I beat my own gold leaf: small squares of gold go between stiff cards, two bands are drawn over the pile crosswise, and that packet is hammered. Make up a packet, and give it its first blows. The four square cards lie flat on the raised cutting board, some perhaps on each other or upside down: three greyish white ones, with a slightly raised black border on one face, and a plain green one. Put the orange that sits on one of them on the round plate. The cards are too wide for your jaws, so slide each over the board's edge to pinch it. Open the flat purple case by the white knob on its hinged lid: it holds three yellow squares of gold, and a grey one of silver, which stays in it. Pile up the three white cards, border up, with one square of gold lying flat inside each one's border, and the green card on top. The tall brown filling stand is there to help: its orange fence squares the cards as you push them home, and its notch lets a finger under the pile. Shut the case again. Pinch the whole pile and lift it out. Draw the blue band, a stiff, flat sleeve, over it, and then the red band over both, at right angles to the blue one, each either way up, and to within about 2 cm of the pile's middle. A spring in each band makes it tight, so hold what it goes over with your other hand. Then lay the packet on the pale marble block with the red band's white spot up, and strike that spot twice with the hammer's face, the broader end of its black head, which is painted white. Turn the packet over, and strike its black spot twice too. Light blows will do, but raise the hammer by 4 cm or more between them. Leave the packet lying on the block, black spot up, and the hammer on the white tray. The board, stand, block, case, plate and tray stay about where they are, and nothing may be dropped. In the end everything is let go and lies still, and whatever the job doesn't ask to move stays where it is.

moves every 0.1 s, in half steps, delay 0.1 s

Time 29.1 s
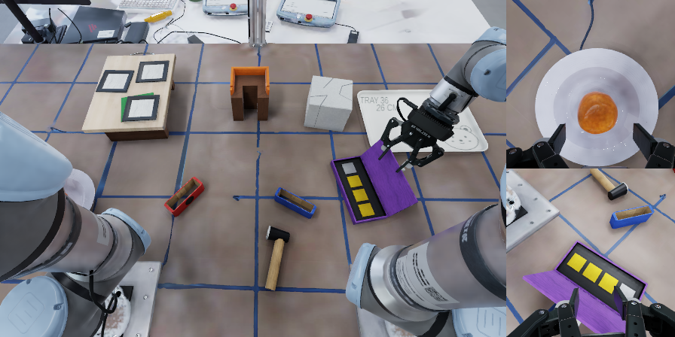C560 R587647337465589470427494569046 L360657324501600500572500569081

R490498500508492492500
R494500500504496496500
hold
hold
hold
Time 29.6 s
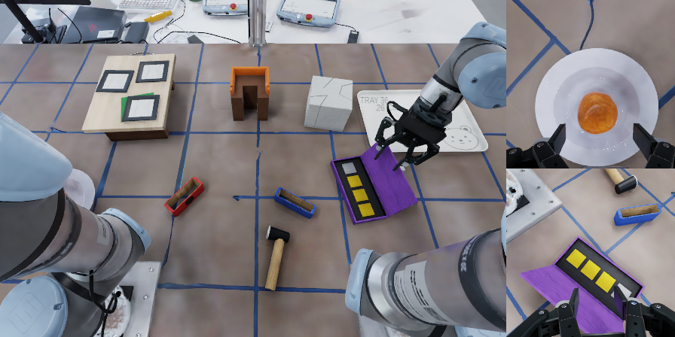C560 R585646337472592474423495564046 L360657324501600500572500569081

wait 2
R500508500502496500500
R496522502508480498500
R488544506520458495500
R480564509532434489500
R472580513542412485500
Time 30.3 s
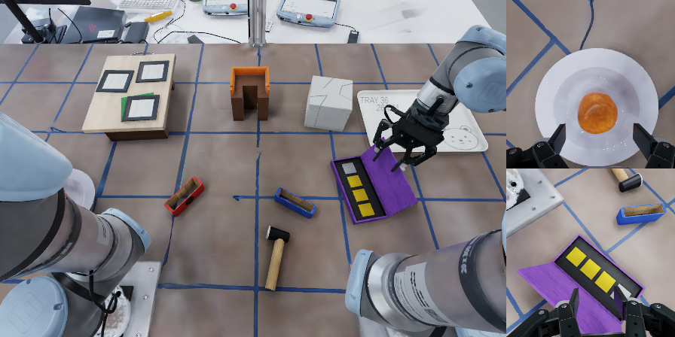C560 R584649337474593475419493558046 L360657324501600500572500569081

R464586513549396482500
R460582513551388480500
R458572509547390479500
R460556505541404479500
R468538503533426483500
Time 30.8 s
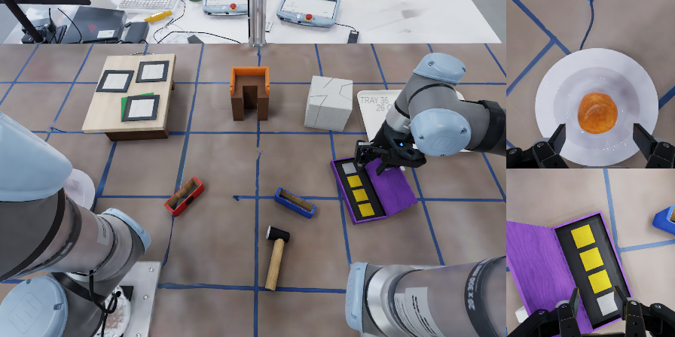C560 R579661339492599489401493509046 L360657324501600500572500569081

R478522501522450489500
R486512502512470492500
R492506500506484496500
R496502500504492498500
hold
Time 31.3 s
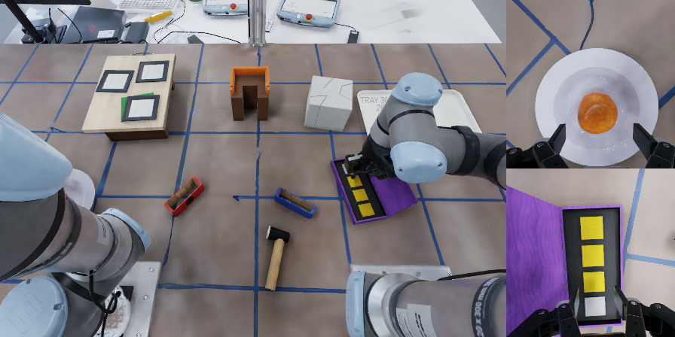C560 R576665339499600499402499483046 L360657324501600500572500569081

hold
hold
hold
hold
hold
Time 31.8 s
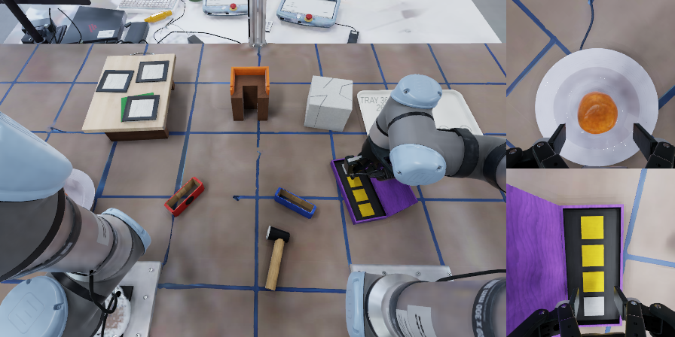C560 R576665339500600500402500481046 L360657324501600500572499569081

hold
L504500504500502498500
L511496516504506494500
L523492533508512488500
L538484555515518482500
L556474578521526475500
L575464600527532467500
L592450621533538461500
L610432638541542455500
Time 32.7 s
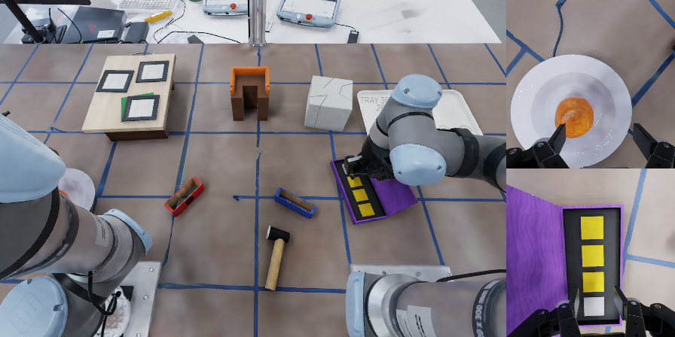C560 R576665339500600500402500481046 L366654333511599507578486561081

L625412652548546449500
L639392661554548446500
L649368669560548442500
L657346671564548440500
L620374632550536454500
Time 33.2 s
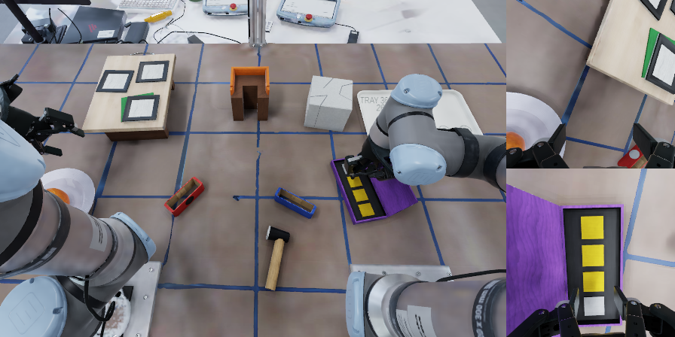C560 R576665339500600500402500481046 L385641356540588525582453533081

L622356632554532452500
L622338632558530450500
L627308644566528444500
L600342613553520456500
L598324617556518454500
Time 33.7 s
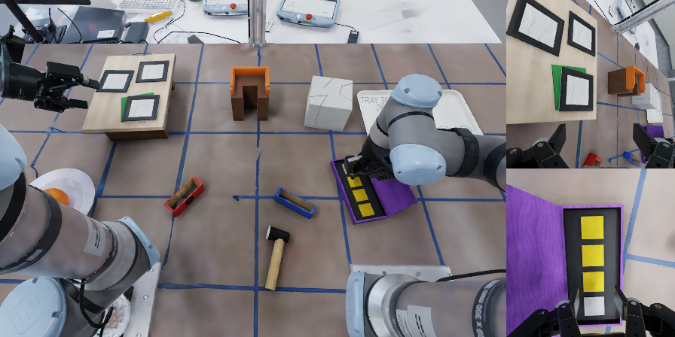C560 R576665339500600500402500481046 L404618377567563538568427501081

L592310619560512454500
L590286629564508450500
L569328602551506460500
L561318606553500458500
L553314606553496458500
